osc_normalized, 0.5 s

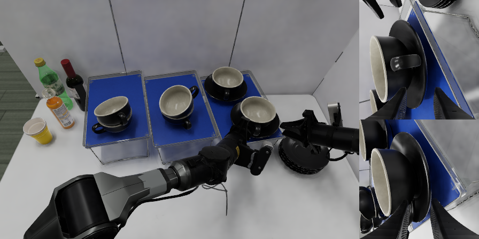R 389 -302 187, 58 62 -53, -33 -42 -85, 22. L 367 -170 184, 69 -49 -53, -46 27 -84, 28. Camera 1 8 732, 61 0 -79, 0 -100 0

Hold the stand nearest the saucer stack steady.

[0.297, -0.046, 0.224, -0.297, -0.285, 0.290, 0.56, -0.184, 0.094, 0.027, -0.372, 0.428, 0.048, 0.42]
